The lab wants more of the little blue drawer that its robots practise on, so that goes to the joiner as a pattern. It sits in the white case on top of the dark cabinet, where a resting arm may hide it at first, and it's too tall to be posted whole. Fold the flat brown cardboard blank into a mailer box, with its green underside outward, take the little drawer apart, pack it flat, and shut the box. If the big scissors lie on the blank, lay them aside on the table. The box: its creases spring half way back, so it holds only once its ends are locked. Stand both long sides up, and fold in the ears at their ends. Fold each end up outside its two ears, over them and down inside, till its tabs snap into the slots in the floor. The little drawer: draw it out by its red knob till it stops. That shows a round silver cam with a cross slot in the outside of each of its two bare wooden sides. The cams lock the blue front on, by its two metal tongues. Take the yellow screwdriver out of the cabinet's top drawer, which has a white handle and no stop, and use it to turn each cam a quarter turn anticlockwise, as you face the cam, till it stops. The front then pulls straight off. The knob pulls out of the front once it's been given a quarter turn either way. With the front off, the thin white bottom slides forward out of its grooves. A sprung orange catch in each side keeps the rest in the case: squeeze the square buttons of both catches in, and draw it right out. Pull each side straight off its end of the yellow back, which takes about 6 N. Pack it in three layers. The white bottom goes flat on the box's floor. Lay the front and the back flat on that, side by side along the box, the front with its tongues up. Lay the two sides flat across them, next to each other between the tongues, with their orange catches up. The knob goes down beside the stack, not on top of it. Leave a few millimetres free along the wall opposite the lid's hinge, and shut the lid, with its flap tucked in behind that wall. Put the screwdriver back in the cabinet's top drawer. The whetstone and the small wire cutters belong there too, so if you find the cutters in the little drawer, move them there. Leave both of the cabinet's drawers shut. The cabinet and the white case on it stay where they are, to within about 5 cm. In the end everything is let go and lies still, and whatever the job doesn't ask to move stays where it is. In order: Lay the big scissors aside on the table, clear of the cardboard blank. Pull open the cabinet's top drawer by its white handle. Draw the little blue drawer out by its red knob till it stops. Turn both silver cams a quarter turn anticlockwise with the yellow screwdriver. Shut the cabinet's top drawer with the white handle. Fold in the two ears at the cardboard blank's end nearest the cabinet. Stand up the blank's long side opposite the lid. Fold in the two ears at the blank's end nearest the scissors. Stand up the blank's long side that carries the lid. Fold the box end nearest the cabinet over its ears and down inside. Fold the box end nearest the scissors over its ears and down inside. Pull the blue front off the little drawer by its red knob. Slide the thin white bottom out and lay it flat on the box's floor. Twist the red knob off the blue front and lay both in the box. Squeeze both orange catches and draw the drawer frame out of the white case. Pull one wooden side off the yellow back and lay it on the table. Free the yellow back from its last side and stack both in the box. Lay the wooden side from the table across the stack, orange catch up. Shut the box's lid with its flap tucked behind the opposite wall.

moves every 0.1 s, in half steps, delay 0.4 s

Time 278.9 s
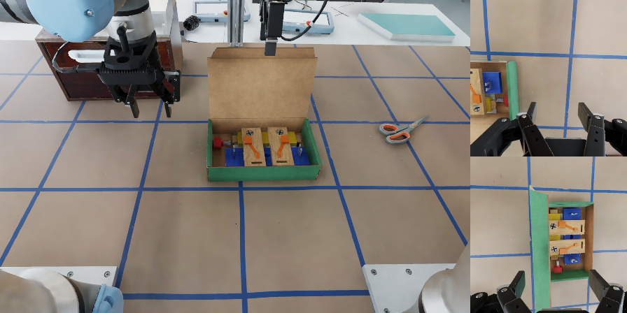C549 R518577400500599486504486401088 L457598371500600500400500495065

R502564454
R502544434502500500500
R502526416504500500500
R502514404
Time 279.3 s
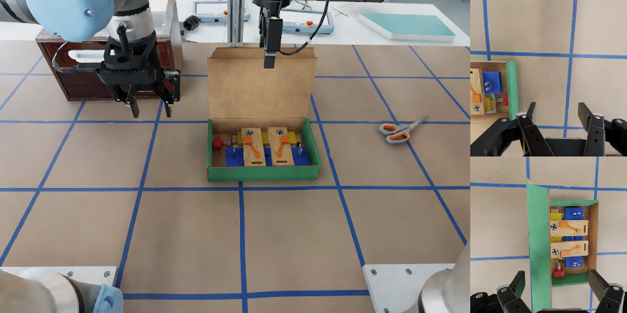C549 R518585399500599486504486401088 L457598371500600500400500495065

R502514400508500500500
R504516400508500500500
R504528404512500500500
R504538406514500500500
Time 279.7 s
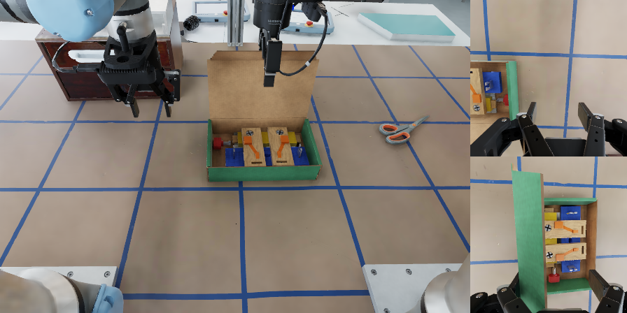C549 R519591392500599487504487401088 L457598371500600500400500495065

R504550412516500500500
R504558416518500500500
R502566424520500500500 L504502512496500500500
R502574430522500502500 L508504526492500500500
